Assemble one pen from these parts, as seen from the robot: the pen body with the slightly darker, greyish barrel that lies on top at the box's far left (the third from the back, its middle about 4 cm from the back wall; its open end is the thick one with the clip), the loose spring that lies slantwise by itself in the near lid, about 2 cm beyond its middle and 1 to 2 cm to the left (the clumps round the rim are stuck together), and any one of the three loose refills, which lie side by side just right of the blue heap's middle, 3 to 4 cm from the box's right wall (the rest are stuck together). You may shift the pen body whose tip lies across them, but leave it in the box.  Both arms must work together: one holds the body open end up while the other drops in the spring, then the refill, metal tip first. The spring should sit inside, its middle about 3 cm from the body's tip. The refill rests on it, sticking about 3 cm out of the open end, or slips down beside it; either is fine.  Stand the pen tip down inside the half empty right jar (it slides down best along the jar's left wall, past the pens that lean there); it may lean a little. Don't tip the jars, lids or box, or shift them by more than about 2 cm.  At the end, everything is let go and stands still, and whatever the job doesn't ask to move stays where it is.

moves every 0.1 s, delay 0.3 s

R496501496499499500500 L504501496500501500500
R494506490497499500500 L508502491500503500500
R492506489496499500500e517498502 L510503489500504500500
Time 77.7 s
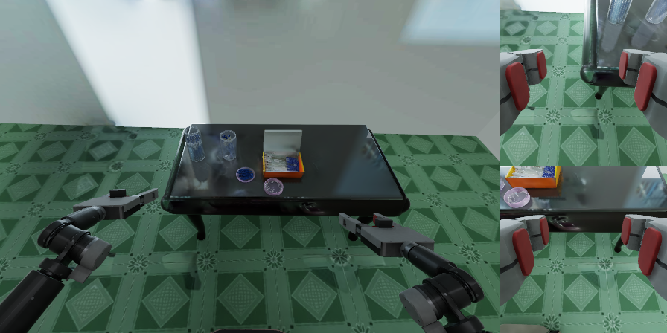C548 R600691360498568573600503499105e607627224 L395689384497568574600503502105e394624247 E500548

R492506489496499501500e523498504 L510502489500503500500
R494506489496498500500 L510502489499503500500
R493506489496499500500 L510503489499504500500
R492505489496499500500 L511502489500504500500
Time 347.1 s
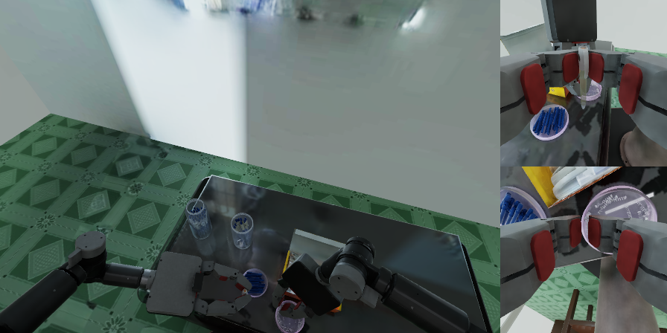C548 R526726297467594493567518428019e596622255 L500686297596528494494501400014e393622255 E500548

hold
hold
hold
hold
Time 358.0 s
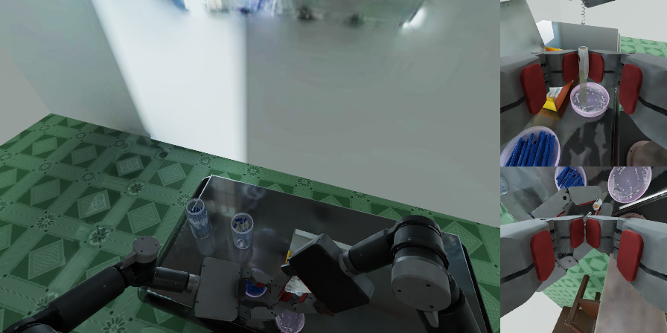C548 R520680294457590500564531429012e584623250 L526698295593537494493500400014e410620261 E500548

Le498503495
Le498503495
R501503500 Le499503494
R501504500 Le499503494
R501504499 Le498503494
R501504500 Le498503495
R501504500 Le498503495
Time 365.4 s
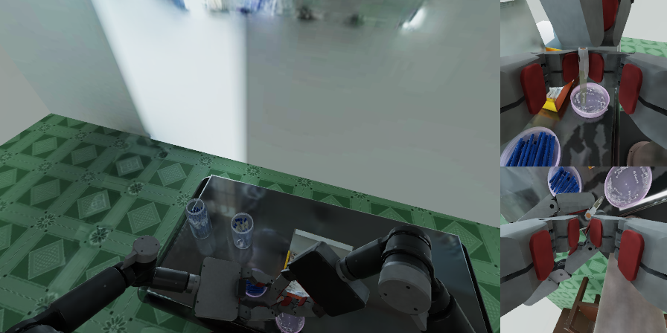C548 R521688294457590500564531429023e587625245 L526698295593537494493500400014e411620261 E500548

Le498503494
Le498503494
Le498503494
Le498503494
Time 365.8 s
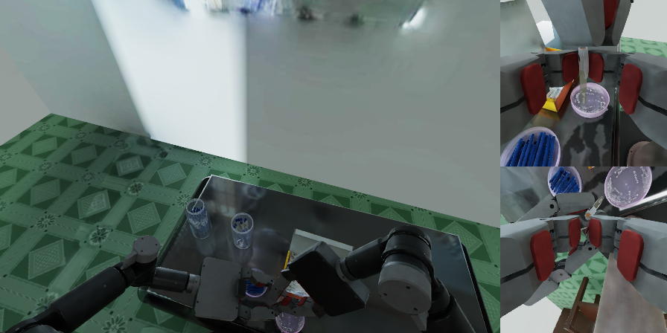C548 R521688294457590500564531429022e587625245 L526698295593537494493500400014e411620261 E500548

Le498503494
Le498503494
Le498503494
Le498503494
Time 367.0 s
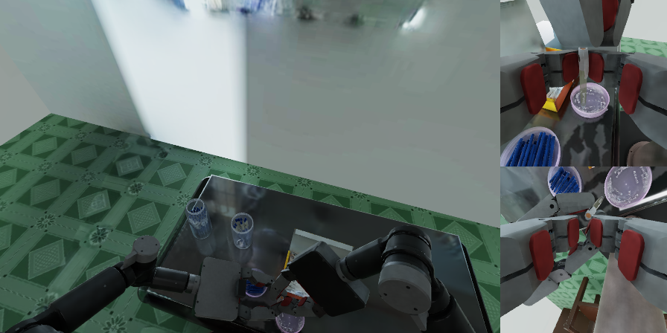C548 R521688294457590500564531429023e587625245 L526698295593537494493500400014e411620261 E500548

Le498503494
Le498503494
Le498503494
Le498503494
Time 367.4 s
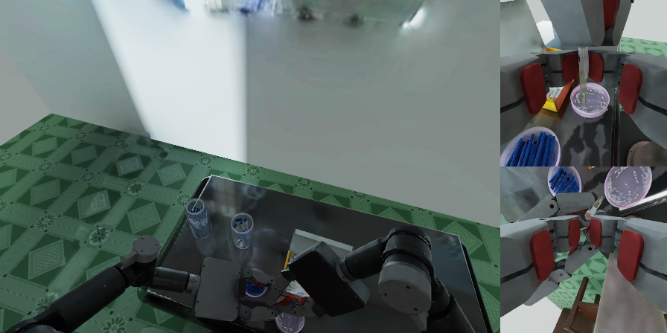C548 R521688294457590500564531429023e587625245 L526698295593537494493500400014e411620261 E500548

Le498503494
Le498503494
Le498503494
Le498503494
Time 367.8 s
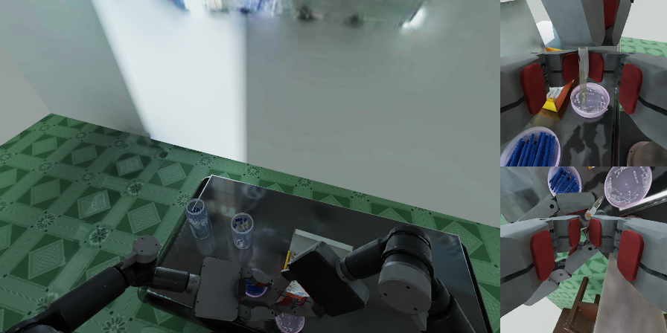C548 R521688294457590500564531429021e587625245 L526698295593537494493500400014e411620261 E500548

Le498503494
Le498503494
Le498503494
Le498503494
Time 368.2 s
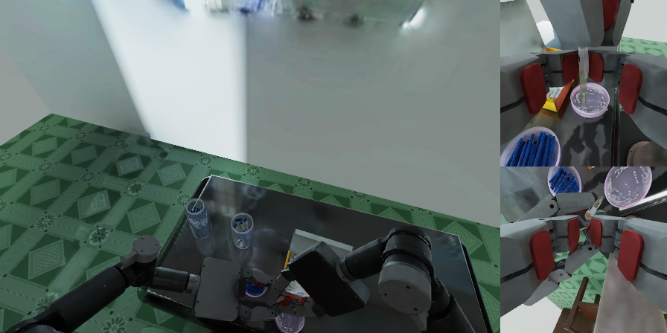C548 R521688294457590500564530429021e587625245 L526698295593537494493500400014e411620261 E500548

Le498503494
Le498503494
Le498503494
Le498503494
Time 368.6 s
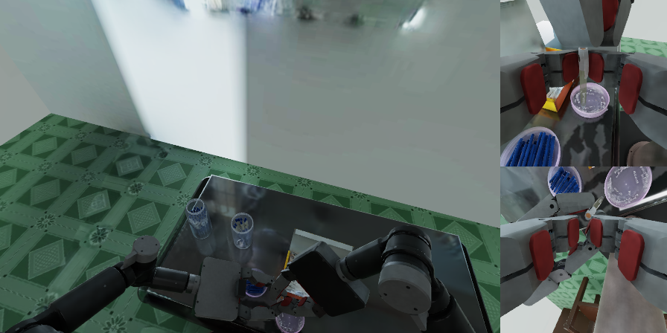C548 R521688294457590500564530429022e587625245 L526698295593537494493500400014e411620261 E500548

Le498503494
Le498503494
Le498503494
Le498503494
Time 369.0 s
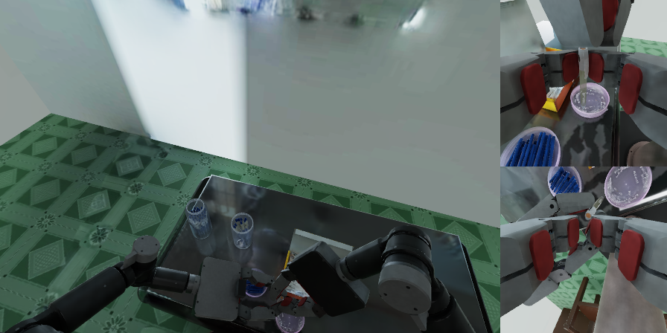C548 R521688294457590500564530429023e587625245 L526698295593537494493500400014e411620261 E500548

Le498503494
Le498503494
Le498503494
Le498503494
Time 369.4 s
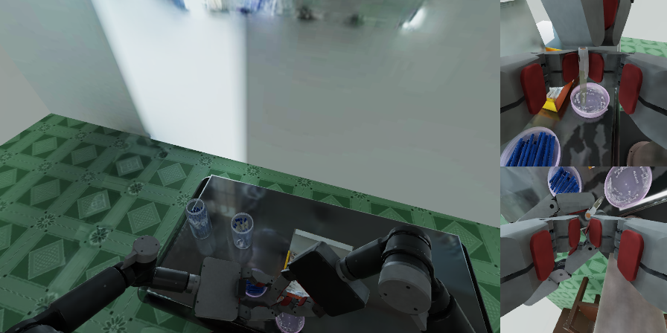C548 R521688294457590500564530429022e587625245 L526698295593537494493500400014e411620261 E500548

Le498503494
Le498503494
Le498503494
Le498503494
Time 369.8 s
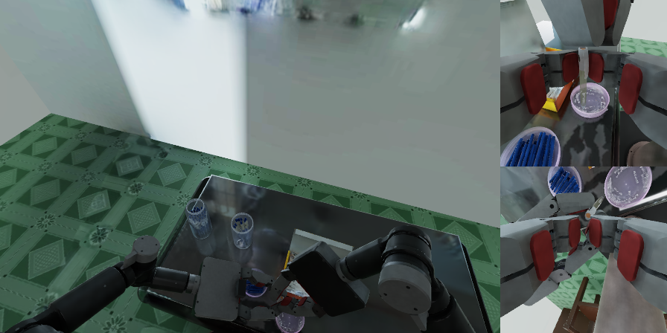C548 R521688294457590500564530429021e587625245 L526698295593537494493500400014e411620261 E500548

Le498503494
Le498503494
Le498503494
Le498503494
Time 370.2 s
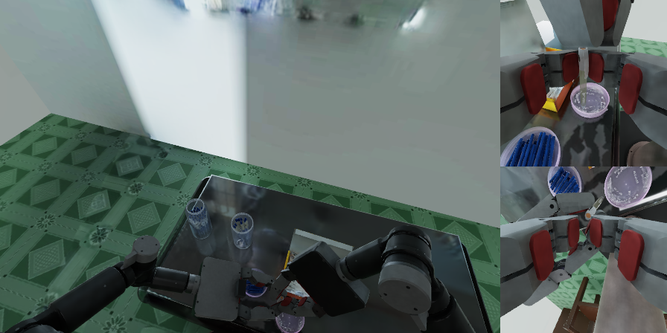C548 R521688294457590500564530429022e587625245 L526698295593537494493500400014e411620261 E500548

Le498503494
Le498503494
Le498503494
Le498503494
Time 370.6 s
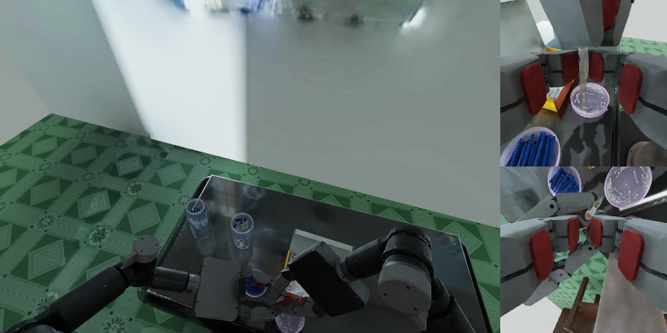C548 R521688294457590500564530429023e587625245 L526698295593537494493500400014e411620261 E500548

Le498503494
Le498503494
Le498503494
Le498503494
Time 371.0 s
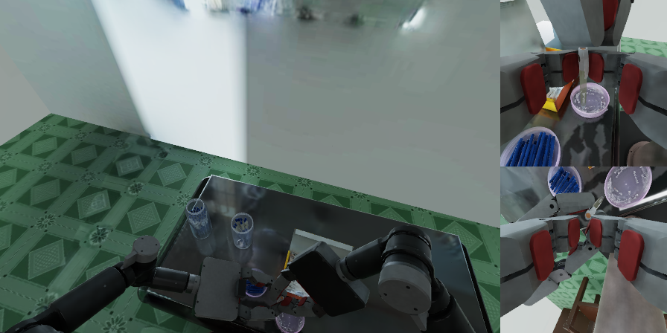C548 R521688294457590500564530429023e587625245 L526698295593537494493500400014e411620261 E500548

Le498503494
Le498503494
Le498503494
Le498503494
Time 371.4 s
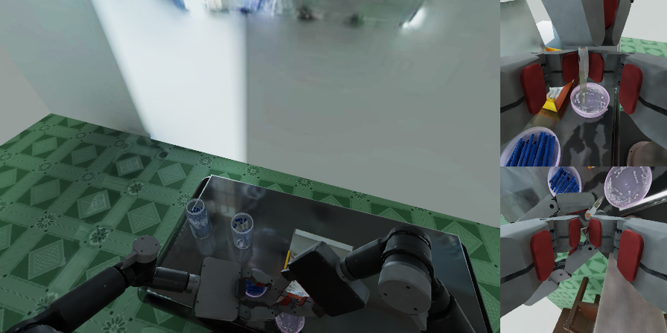C548 R521688294457590500564530429022e587625245 L526698295593537494493500400014e411620261 E500548

Le498503494
Le498503494
Le498503494
Le498503494
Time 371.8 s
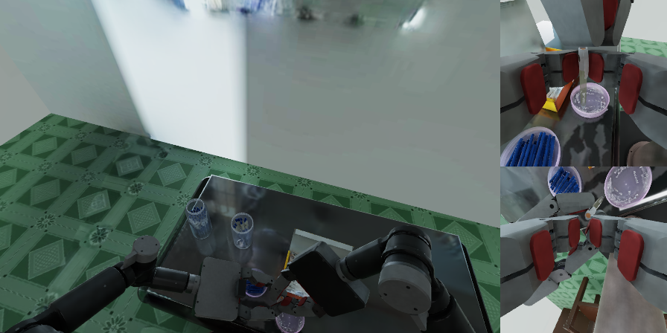C548 R521688294457590500564530429021e587625245 L526698295593537494493500400014e411620261 E500548

Le498503494
Le498503494
Le500503494
Le500503494
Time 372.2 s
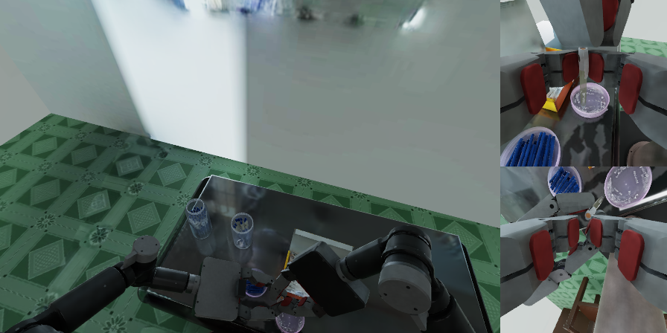C548 R521688294457590500564530429022e587625245 L526698295593537494493500400014e411620261 E500548

Le499503494
Le498503494
Le498503494
Le498503494
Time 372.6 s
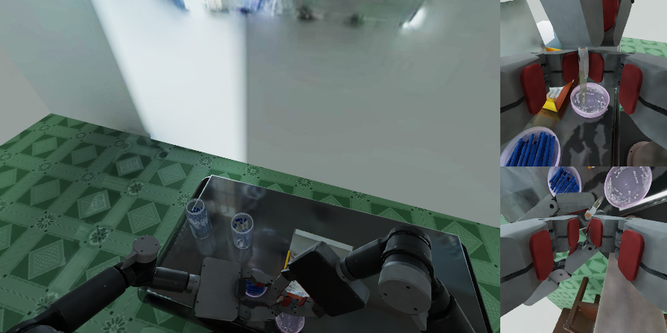C548 R521688294457590500564530429023e587625245 L526698295593537494494500400014e411620261 E500548

Le498503494
Le498503494
Le498503494
Le498503494
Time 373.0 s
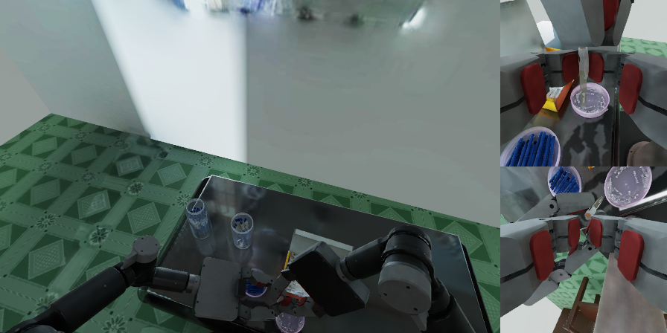C548 R521688294457590500564530429023e587625245 L526698295593537494494500400014e411620261 E500548

Le499503494
Le499503494
Le498503494
Le498503494
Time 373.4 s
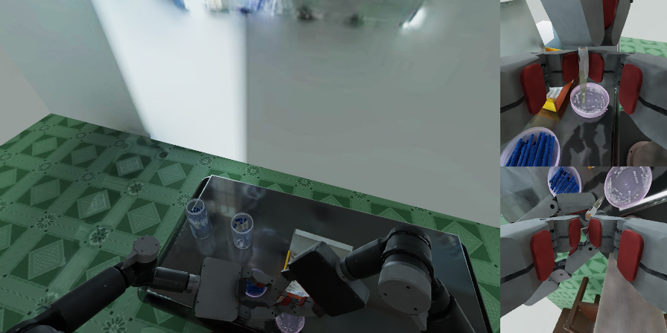C548 R521688294457590500564530429022e587625245 L526698295593537494493500400014e411620261 E500548

Le498503494
Le498503494
Le498503494
Le498503494
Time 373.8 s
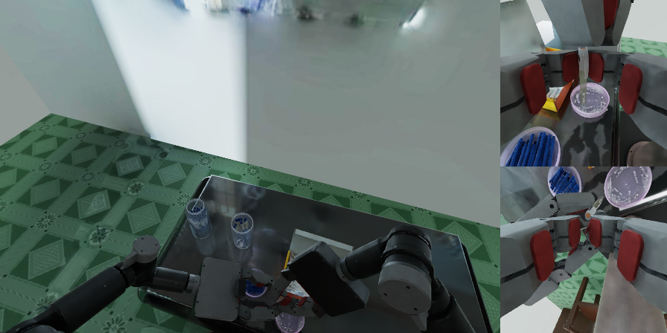C548 R521688294457590500564530429021e587625245 L526698295593537494493500400014e411620261 E500548

Le498503494
Le499503494
Le499503494
Le498503494
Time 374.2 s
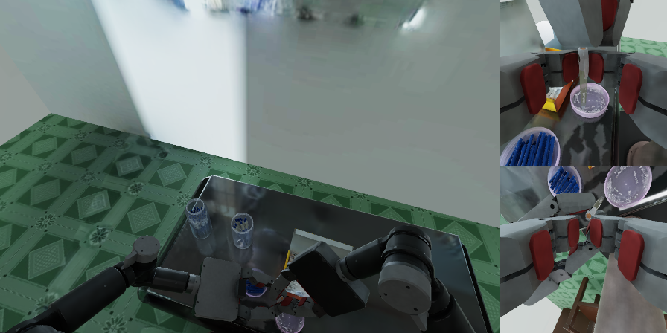C548 R521688294457590500564530429021e587625245 L526698295593537494493500400014e411620261 E500548

Le498503494
Le498503494
Le498503494
Le500503494
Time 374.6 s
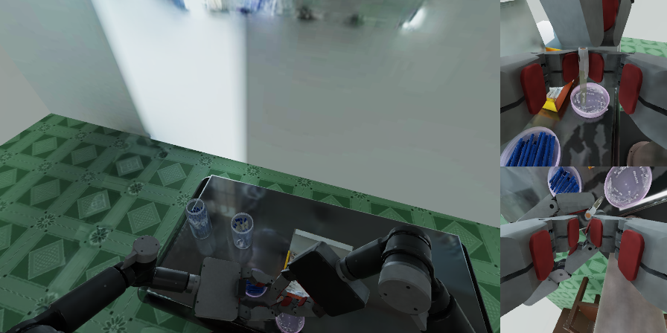C548 R521688294457590500564530429023e587625245 L526698295593537494493500400014e411620261 E500548

Le500503494
Le499503494
Le500503494
Le500503494
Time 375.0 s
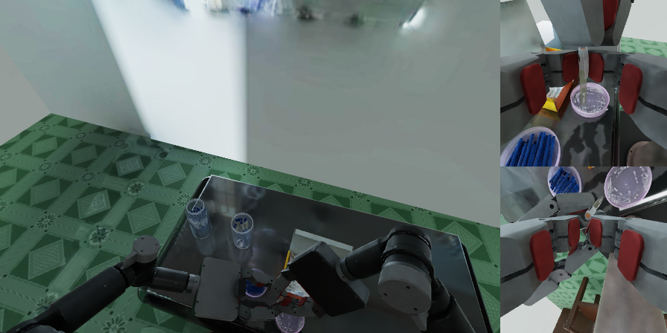C548 R521688294457590500564530429022e587625245 L526698295593537494494500400014e412620261 E500548

Le499503494
Le499503494
Le499503494
Le499503494
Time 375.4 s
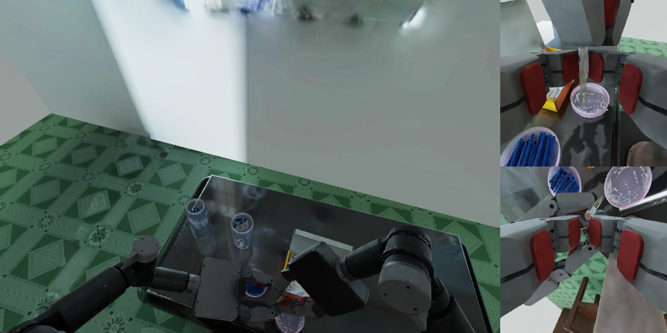C548 R521688294457590500564530429022e587625245 L526698295593537494494500400014e412619261 E500548

Le499503494
Le498503494
Le498503494
Le499503494
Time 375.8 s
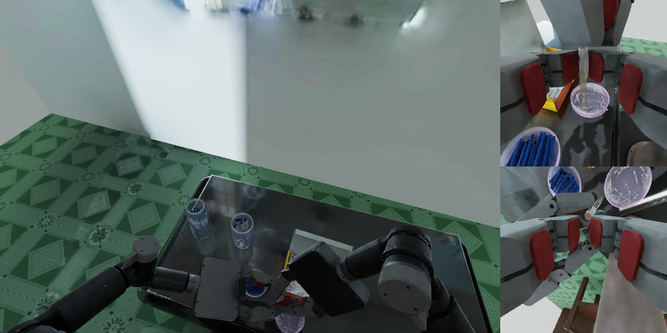C548 R521688294457590500564530429021e587625245 L526698295593537494494500400014e412619260 E500548

Le499503494
Le499503494
Le499503494
Le498503494
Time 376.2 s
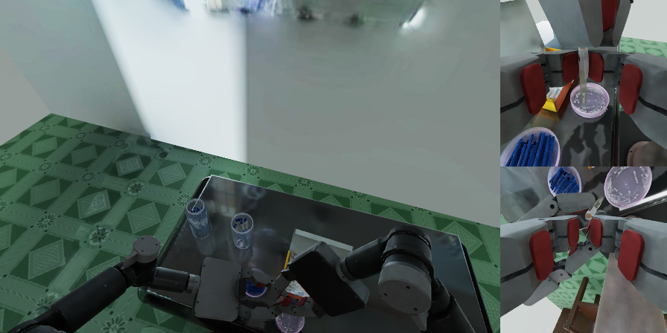C548 R521688294457590500564530429022e587625245 L526698295593537494493500400014e412619260 E500548

Le498503494
Le499503494
Le499503494
Le499503494
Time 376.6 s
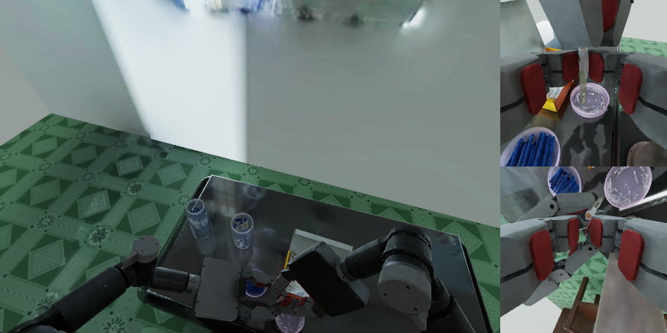C548 R521688294457590500564530429023e587625245 L526698295593537494493500400014e412619260 E500548

Le498503494
Le498503494
Le499503494
Le499503494
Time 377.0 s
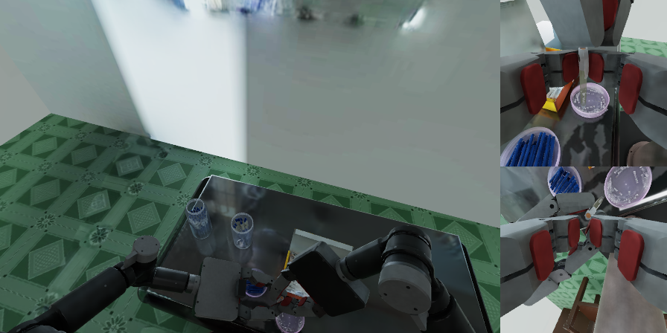C548 R521688294457590500564530429023e587625245 L526698295593537494493500400014e412619260 E500548

Le499503494
Le498503494
Le498503494
Le500503494
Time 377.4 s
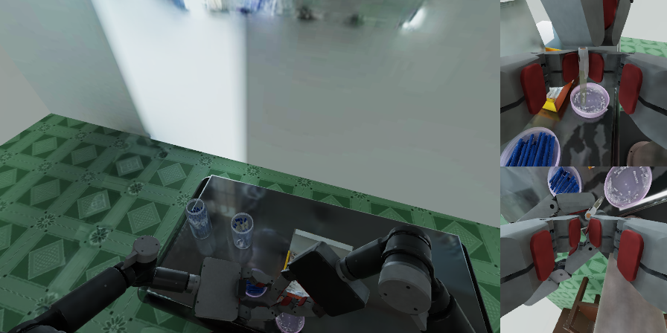C548 R521688294457590500564530429022e587625245 L526698295593537494493500400014e412619260 E500548

Le500503494
Le499503494
Le500503494
Le500503494
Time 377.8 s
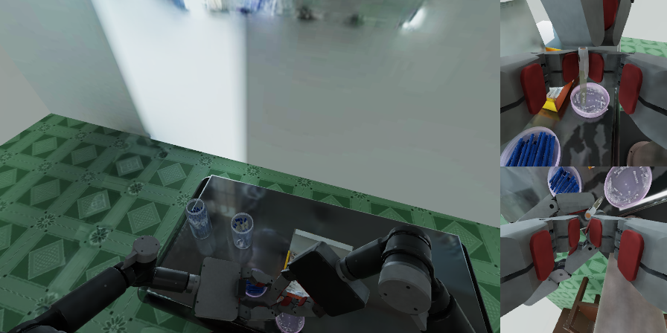C548 R521688294457590500564530429021e587625245 L526698295593537494493500400014e412619260 E500548

Le500503494
Le500503494
Le500503494
Le500503494
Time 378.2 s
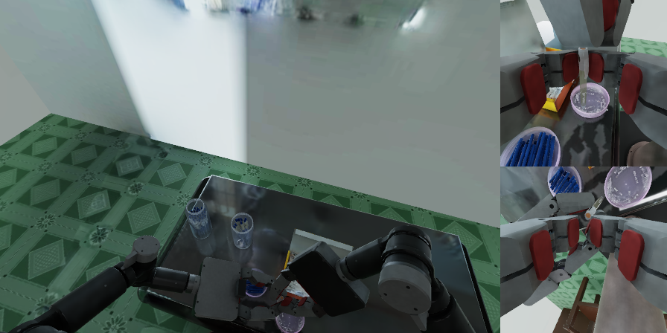C548 R521688294457590500564530429022e587625245 L526698295593537494494500400014e412619260 E500548

Le499503494
Le499503494
Le499503494
Le499503494
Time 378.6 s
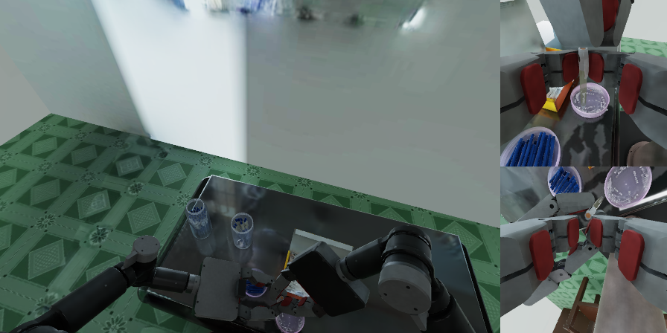C548 R521688294457590500564530429023e587625245 L526698295593537494494500400014e413619260 E500548

Le499503494
Le499503494
Le499503494
Le499503494
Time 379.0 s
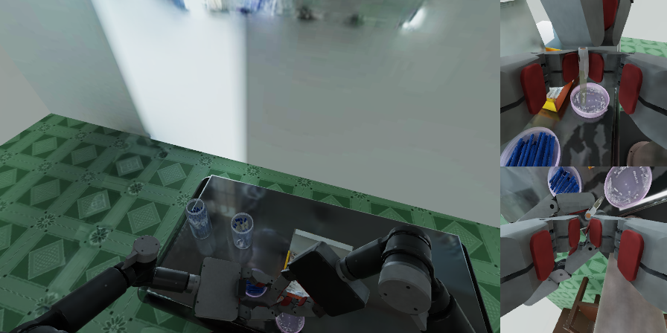C548 R521688294457590500564530429023e587625245 L526698295593537494493500400014e413619260 E500548

Le500503494
Le500503494
Le499503494
Le499503494
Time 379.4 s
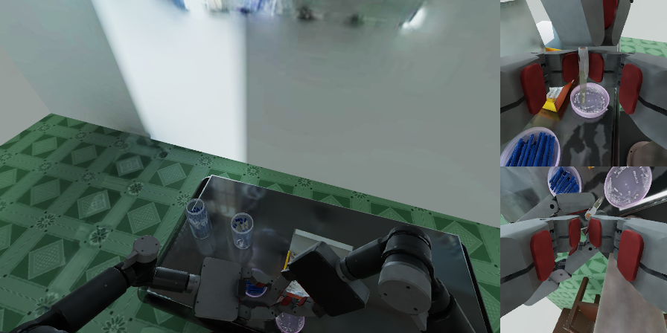C548 R521688294457590500564530429022e587625245 L526698295593537494493500400014e413619260 E500548

Le499503494
Le499503494
Le499503494
Le499503494
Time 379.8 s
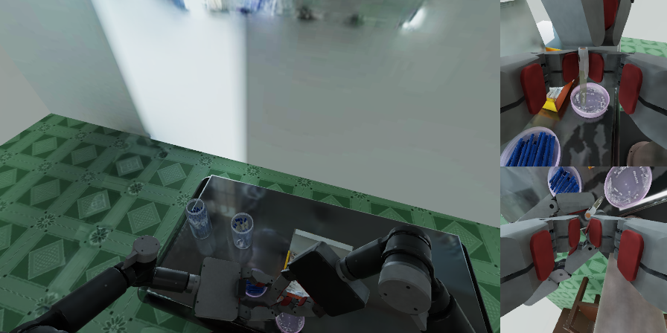C548 R521688294457590500564530429021e587625245 L526698295593537494494500400014e413619260 E500548

Le499503494
Le499503494
Le499503494
Le499503494
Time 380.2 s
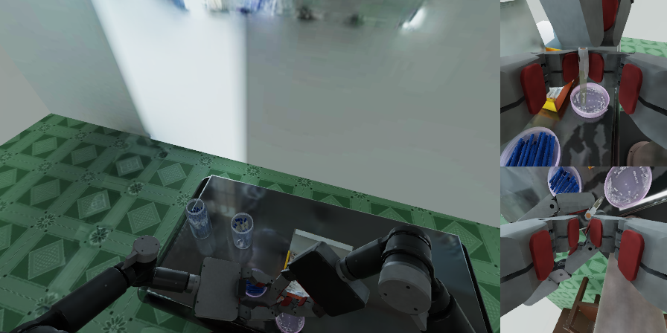C548 R521688294457590500564530429022e587625245 L526698295593537494493500400014e413619260 E500548

Le499503494
Le499503494
Le501503494
Le500503494
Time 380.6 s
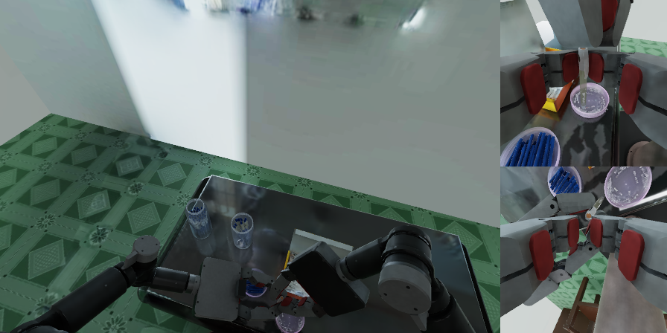C548 R521688294457590500564530429023e587625245 L526698295593537494493500400014e413619260 E500548

Le499503494
Le500503494
Le501503494
Le500503494
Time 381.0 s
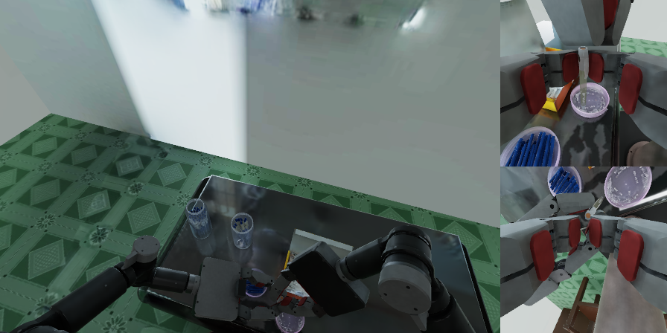C548 R521688294457590500564530429023e587625245 L526698295593537494493500400014e413619260 E500548

Le501503493
Le501503494
Le500503494
Le501503494
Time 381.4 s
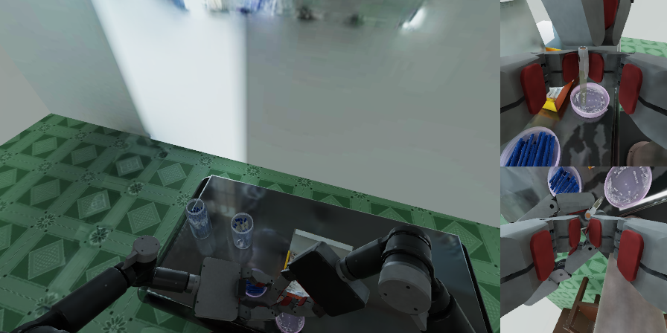C548 R521688294457590500564530429021e587625245 L526698295593537494493500400014e413619260 E500548

Le501503493
Le500503494
Le500503494
Le500503494
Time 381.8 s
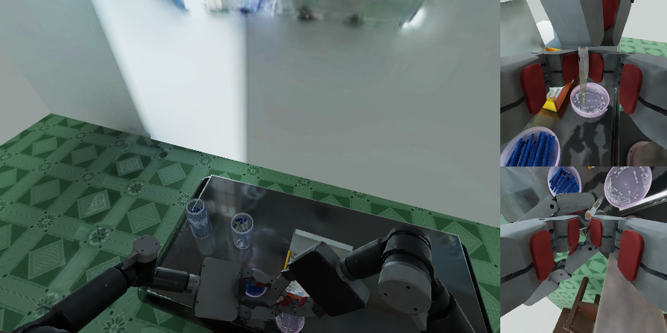C548 R521688294457590500564530429021e587625245 L526698295593537494494500400014e414619260 E500548

Le500503494
Le500503494
Le500503494
Le500503494
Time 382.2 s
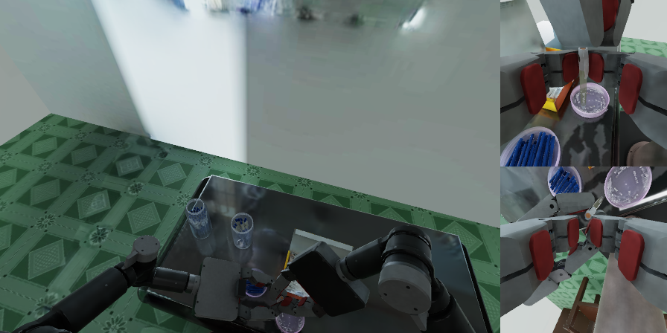C548 R521688294457590500564530429022e587625245 L526698295593537494494500400014e414619260 E500548

Le500503494
Le500503494
Le499503494
R506497500 Le500503494
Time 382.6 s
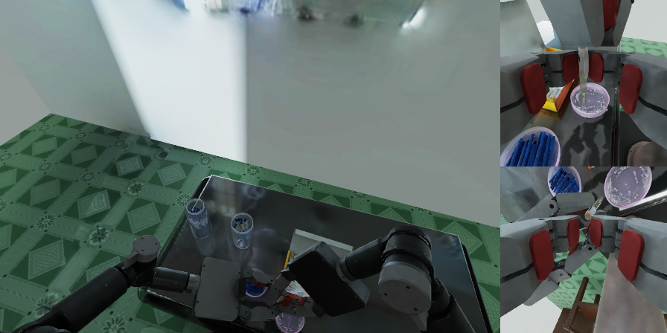C548 R521688294457590500564530429023e587625245 L526698295593537494494500400014e414619260 E500548

R511495500 Le500503494
R512495501 Le498504494
R512495501 Le497504494
R512495501 Le498504494
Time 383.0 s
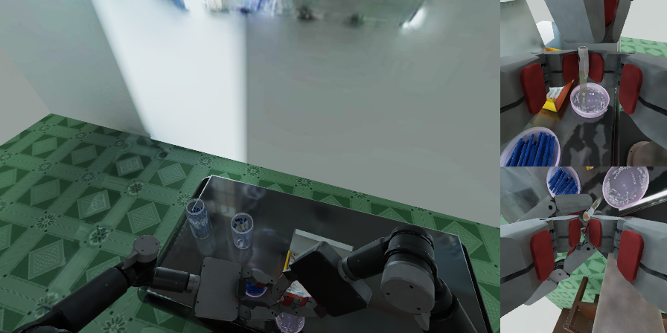C548 R523687293457590500564530429022e587625245 L526698295593537494494500400014e414619260 E500548

R511498503499503499505 L495499503e495503496
R511501505499505498507 L491497507e492503497
R510502505499505497500e492499499 L489498508e492503498
R511502504499505496500e491499500 L489497508e492502498
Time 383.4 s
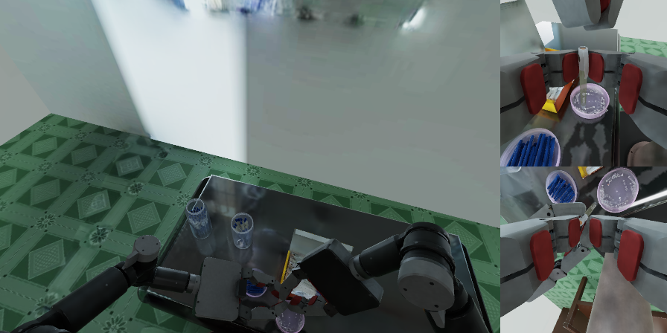C548 R528686294458591500563529428027e589625246 L525697296593537494493501400014e413619261 E500548

R509502504499505497500 L489498508
R509502504498504497500 L490498507
R510503505498504497500 L489498508
R511502506499505497505 L488498508
